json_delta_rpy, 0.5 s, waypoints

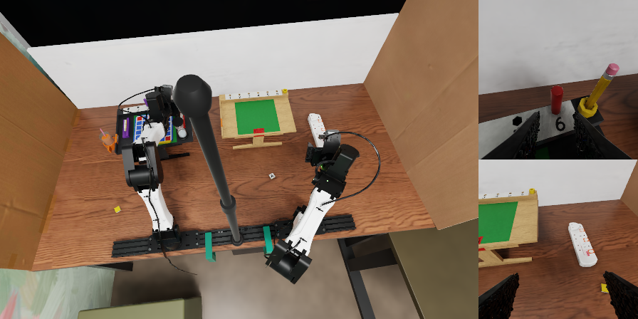R 246 -343 253, 90 -12 -41, -12 -99 2, 78. L 588 227 195, 89 -20 -41, -22 -98 0, 28. Camera -194 -10 1011, 48 -3 -88, -10 -99 -2

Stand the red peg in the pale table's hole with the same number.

{"right": {"position": {"x": 0.0, "y": 0.0, "z": 0.7}, "rotation": {"roll": 0.0, "pitch": 0.0, "yaw": 0.1}}, "left": {"position": {"x": 22.3, "y": -4.4, "z": 10.1}, "rotation": {"roll": 0.1, "pitch": -2.2, "yaw": 1.0}, "grip": 0.31}}
